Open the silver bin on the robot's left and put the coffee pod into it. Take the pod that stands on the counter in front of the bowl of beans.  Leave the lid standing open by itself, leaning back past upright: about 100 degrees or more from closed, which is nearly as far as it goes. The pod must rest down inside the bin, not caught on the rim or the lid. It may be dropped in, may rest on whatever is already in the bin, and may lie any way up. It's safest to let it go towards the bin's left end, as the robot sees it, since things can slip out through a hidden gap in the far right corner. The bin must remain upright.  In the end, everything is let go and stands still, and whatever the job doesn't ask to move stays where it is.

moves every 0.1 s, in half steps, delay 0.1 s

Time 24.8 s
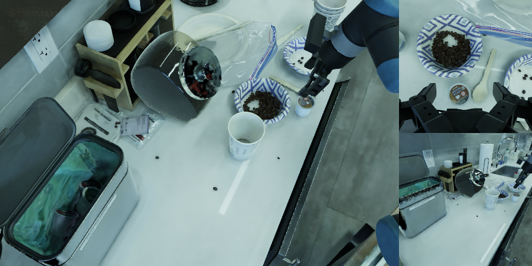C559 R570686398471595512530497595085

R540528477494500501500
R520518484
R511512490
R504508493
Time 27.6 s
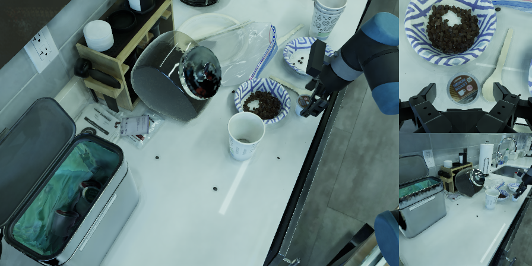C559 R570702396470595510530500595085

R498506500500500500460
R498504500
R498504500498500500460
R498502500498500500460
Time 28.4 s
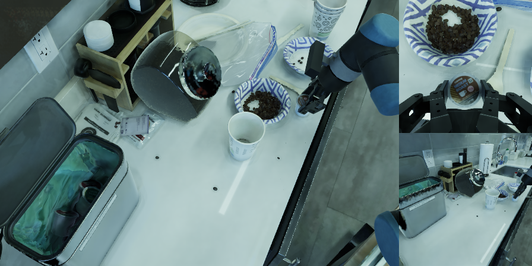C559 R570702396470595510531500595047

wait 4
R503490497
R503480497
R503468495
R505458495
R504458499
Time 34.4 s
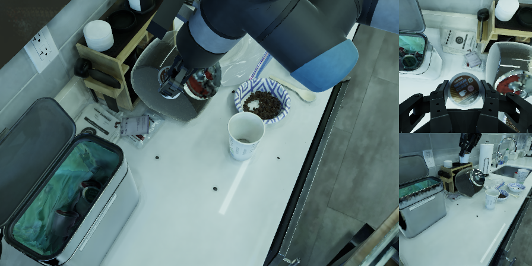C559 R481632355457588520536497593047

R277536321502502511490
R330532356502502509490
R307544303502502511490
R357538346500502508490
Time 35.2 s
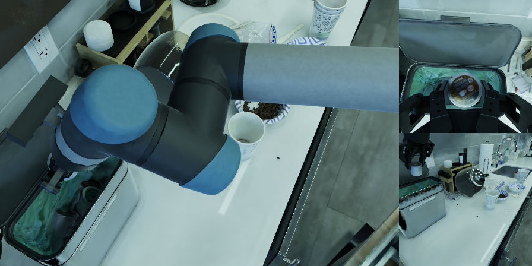C559 R440639314450584521538499592047

R448528416
R472518454
R487512478
R492510490
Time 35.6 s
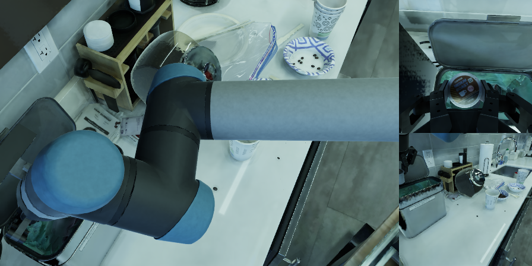C559 R434642304448583522539500592047

R497508497
R498506500
R498504500
hold
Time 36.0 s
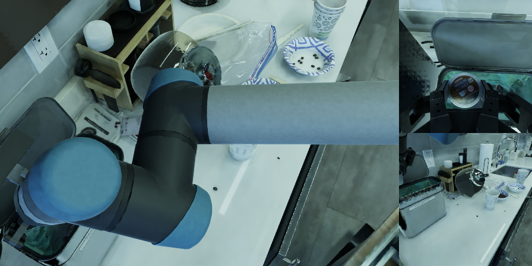C559 R433642303448583522539500592047

hold
hold
hold
R501500502500500500530
R501500502500500500530
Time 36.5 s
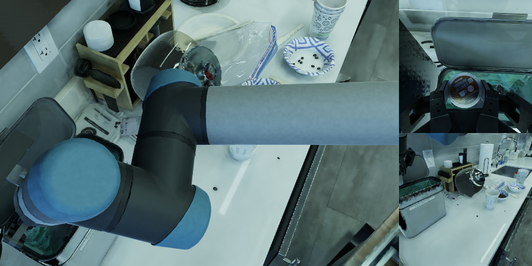C559 R433643303448583522539500592047

R501500502500500500530
R502500500500500500530
R502500500500500500529
R502500500500500500514
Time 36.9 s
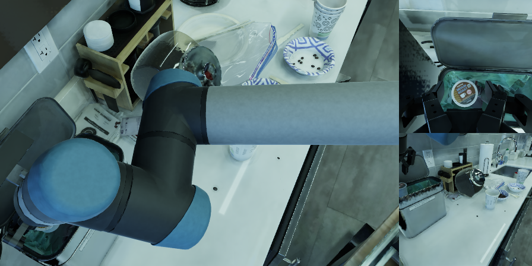C559 R433643303449583522539500592076

hold
hold
hold
hold
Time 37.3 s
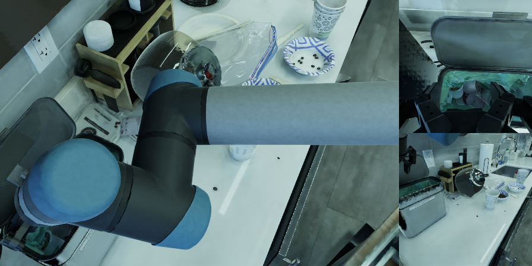C559 R433643303449583522539500592076

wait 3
R507488497500500502509
R512480494501500502509
R518472492501500504509
R518472492501500504509
R521470490
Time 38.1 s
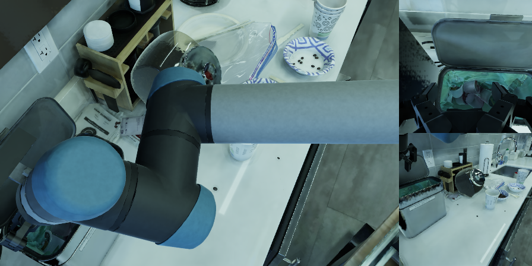C559 R435640303448582522539500592085

R523468489501500504500
R524464487
R526462485503500505500
R526462485503500505500
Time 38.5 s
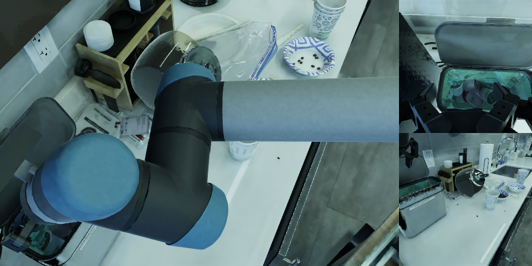C559 R437636302446581522539500592085

R521470488
R514480491
R508488494
R503496495
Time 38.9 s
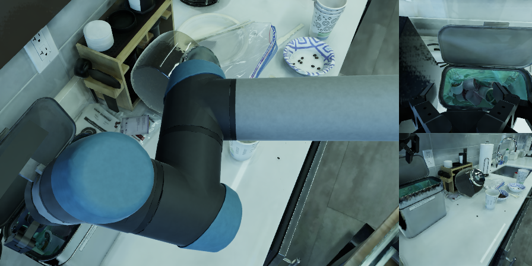C559 R440633301445580523539500592085

R501498494
R501500496
hold
hold
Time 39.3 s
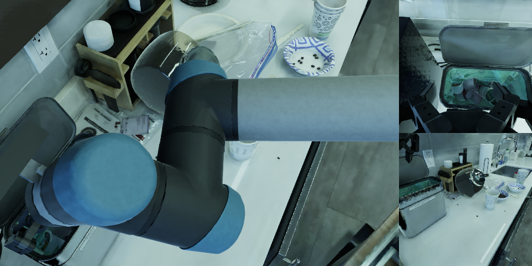C559 R440632301445580523539500592085

hold
hold
hold
hold
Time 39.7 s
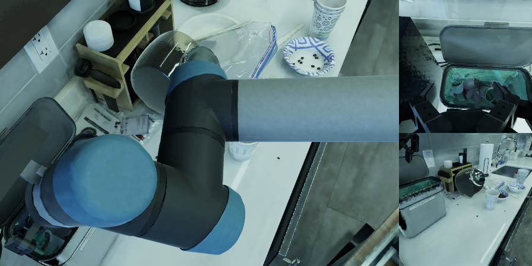C559 R440632301445580523539500592085

hold
hold
hold
hold
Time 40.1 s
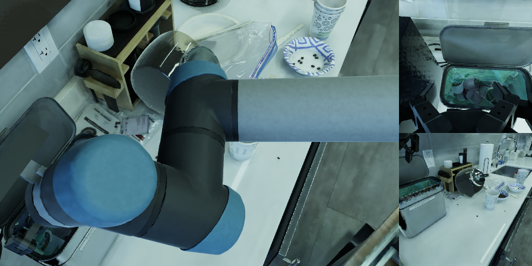C559 R440632301445580523539500592085

hold
hold
hold
hold
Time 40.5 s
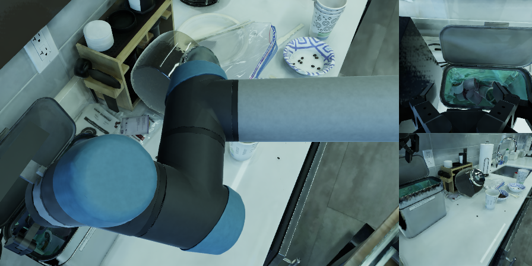C559 R440632301445580523539500592085

done
